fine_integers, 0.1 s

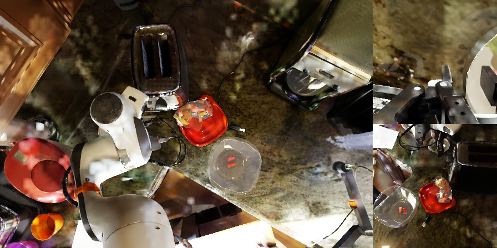R 539 73 66, -1 0 -100, -2 100 0, 35. Camera 384 -60 996, 13 -4 -99, -25 -97 0
53903,7327,6578,278,-31350,-53,3507

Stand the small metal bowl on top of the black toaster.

54469,7470,5988,422,-31429,-134,28
